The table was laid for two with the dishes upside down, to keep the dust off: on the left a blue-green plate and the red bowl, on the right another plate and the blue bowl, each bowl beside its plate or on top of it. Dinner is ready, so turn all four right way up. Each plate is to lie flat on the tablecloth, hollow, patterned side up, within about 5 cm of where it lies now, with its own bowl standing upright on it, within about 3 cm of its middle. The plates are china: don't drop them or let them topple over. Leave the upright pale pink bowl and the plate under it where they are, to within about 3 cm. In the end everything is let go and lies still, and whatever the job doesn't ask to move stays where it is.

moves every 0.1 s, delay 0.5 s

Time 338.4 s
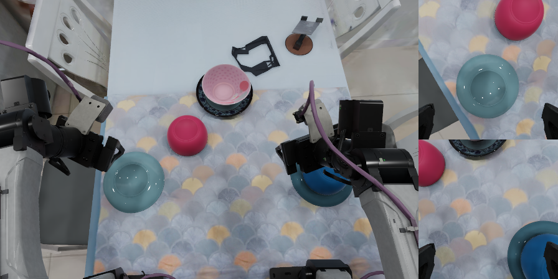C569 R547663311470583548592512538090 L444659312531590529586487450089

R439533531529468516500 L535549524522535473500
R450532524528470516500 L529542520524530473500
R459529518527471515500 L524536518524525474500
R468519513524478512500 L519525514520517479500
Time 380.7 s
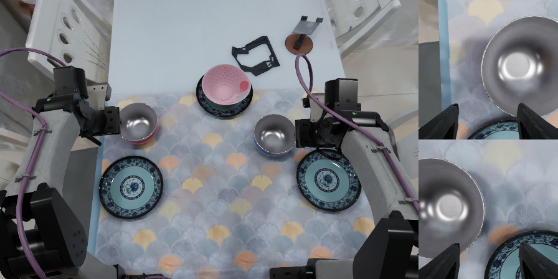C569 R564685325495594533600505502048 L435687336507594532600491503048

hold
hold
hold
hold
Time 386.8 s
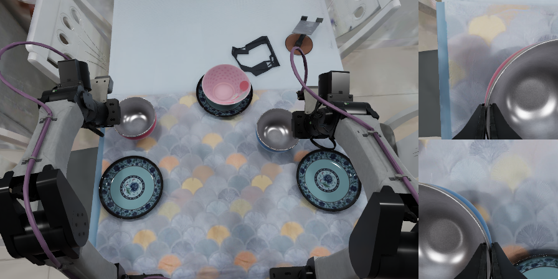C569 R562689332492594533600508502004 L434690343507594533600491503003

R528492467501496499497 L493480468506501502497
R528494463500496500497 L494486462504502502497
R529496461499496500497 L494487460503502501497
R527496461499495500497 L495487460504502501497
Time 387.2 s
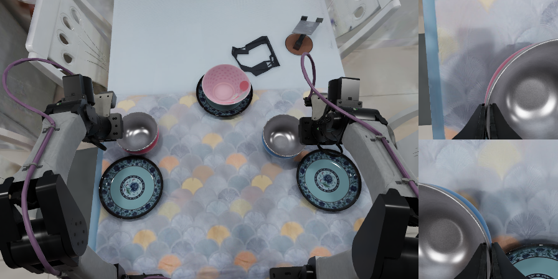C569 R568691327492595531600508500004 L435695332509596527599490504003

R526496462500494501497 L495488460504502501497
R524501462500494501497 L496493459503503501497
R522505463500494501497 L496498461502503501497
R515506469500494501497 L497501467501503501497
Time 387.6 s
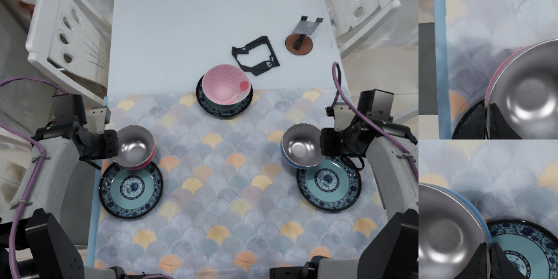C569 R580689319493595532600508498004 L434692320508595530599490505003

R509511476500494501497 L498507475501503501497
R504512482501494501497 L499509482501503501497
R503514485502495501497 L499510487502503501497
R502512489502496501497 L498506493503503501497
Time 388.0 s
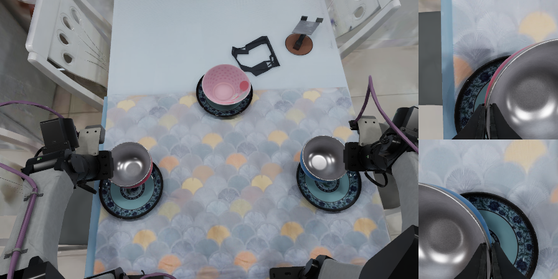C569 R592688309494595532600507497004 L433691307507594532599490505003

R501511493502497501497 L498503498504503502497
R499511496502497501497 L497501501504502502497
R498512496502498501497 L498502502504502502497
R498513495 L498503501503502502497
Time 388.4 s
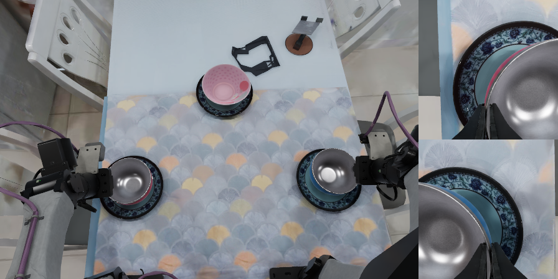C569 R597692302493595531600508500004 L433695298508595530599490505003

R498512495 L498504498502502502497
R498511496 L498507496
R497511496 L497509494
R496509496 L497509494
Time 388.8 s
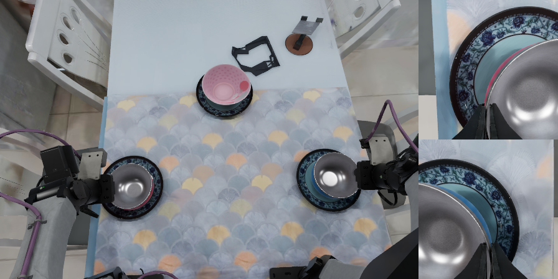C569 R598695301493594532600507501004 L433698296508595531599490504003

R496508495 L497509493497501502497
R496508494 L497509492497501502497
R497508493 L497509491496501502497
R497508493 L497509491496501503497
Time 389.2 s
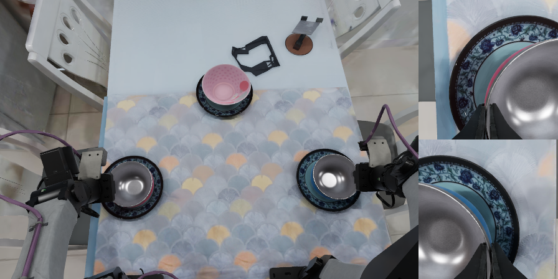C569 R599697301493594533600507501004 L433698298509593535599490503003

R497508493 L497509491496501503497
R497508493 L497509491496501503497
R496508494 L497509491496501503497
R496508494 L497509491496501503497
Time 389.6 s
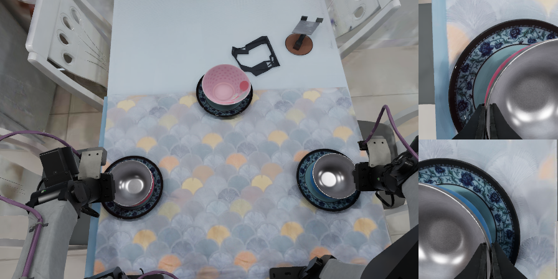C569 R598697301493594534600507502004 L433698298509593536599489503003

R496508494498499501524 L497509491496501503524
R497508493497499501524 L497509491496501503524
R497506494497499501517 L497508491496501503518
R500500497 L496503496498501503500
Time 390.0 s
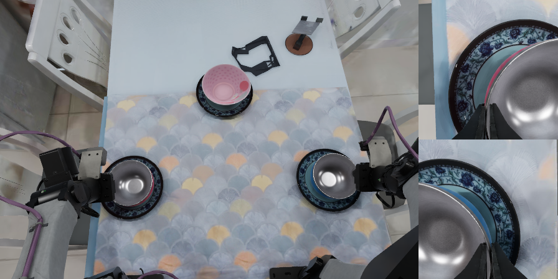C569 R599697301492593535600508502004 L433698298509593536599489503003

R501498498 L497500499
R501498499 L498499499
R501498499
R501488500500500499514 L500490500500500500514
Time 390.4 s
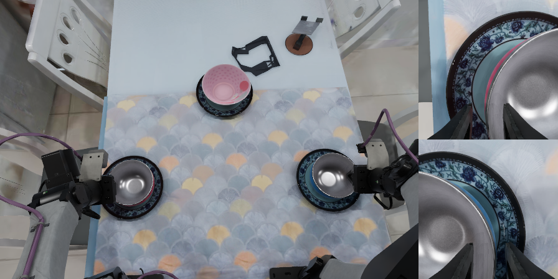C569 R598699300491594534600509502026 L433700297509593534599489503025

R501479500501500499514 L500481500500500500514
R502461501501500499521 L500462501500500500521
R503445503502500499514 L499445504502500500514
R502433502502500499525 L499432503503500500525
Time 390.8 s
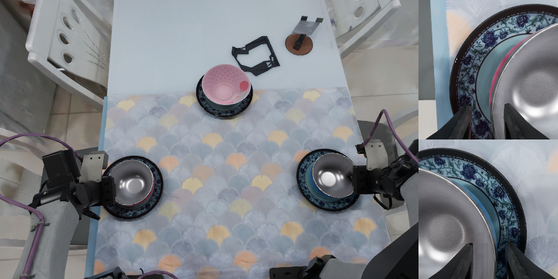C569 R598700300491594533600509503026 L433701296507594533600491502026

R498430498500500500518 L501429498501500499518
R494435493498500502528 L503435493498499498528
R492440491497500503519 L504441490497499498519
R490455490496500504510 L505456488496499498510
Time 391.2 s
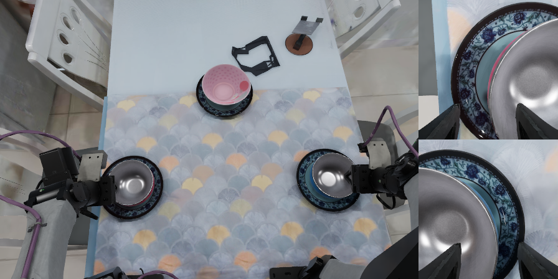C569 R598694300491594533600509503050 L432696296507595532600491502049

R490466490497501504500 L505467488496499498500
R491483491497501504500 L504483489496499498500
R493492493497501503500 L503492492497499498500
R496495496 L503497496
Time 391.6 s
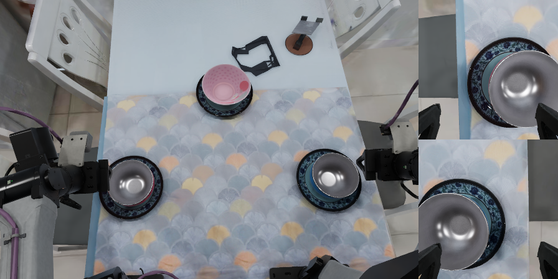C569 R600672303494593537600505503084 L431674299506593536600493502083

R498495498 L502496499
R500495500 L501495501
R500495501 L500495502
R501495501 L500495502
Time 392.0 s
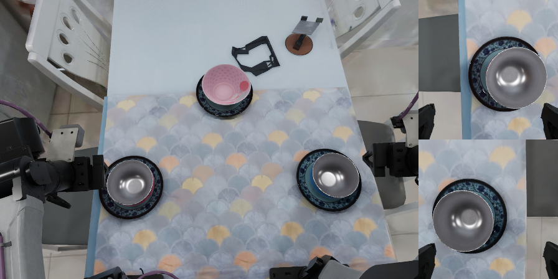C569 R599663301492594534600507503089 L432664297506594534600493502088

R501496501 L500496502
L501498501
hold
hold
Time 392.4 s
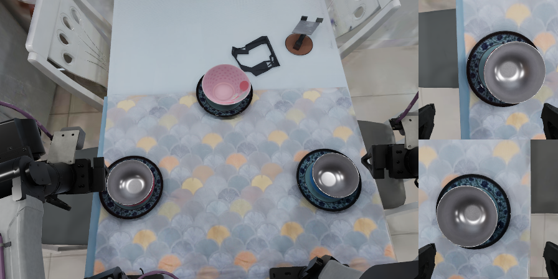C569 R598663300491594533600509503089 L432664296507595532600492502088

hold
hold
hold
hold
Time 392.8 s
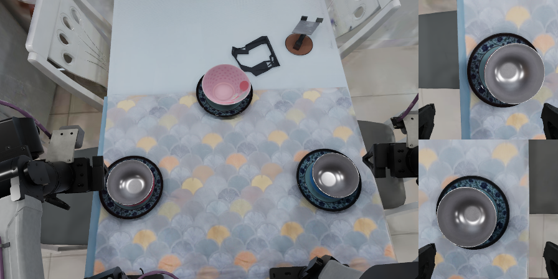C569 R598662300491594533600508503089 L432663296507594533600492502088

hold
hold
hold
hold
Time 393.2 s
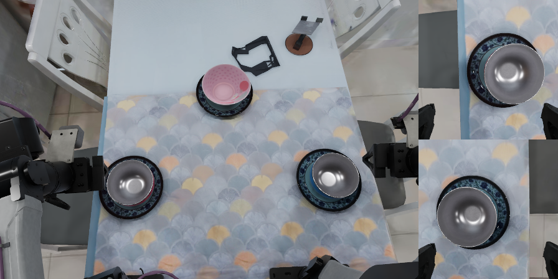C569 R598662300491594533600508503089 L432663296507594533600492503088

hold
hold
hold
hold
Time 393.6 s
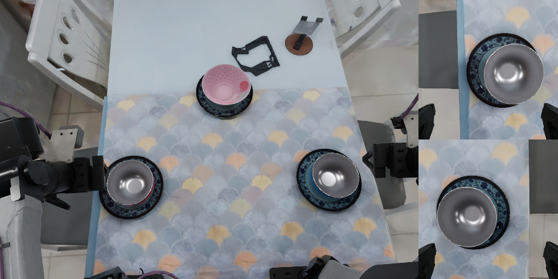C569 R598662300491594533600508503089 L432663296507594533600492503088

done
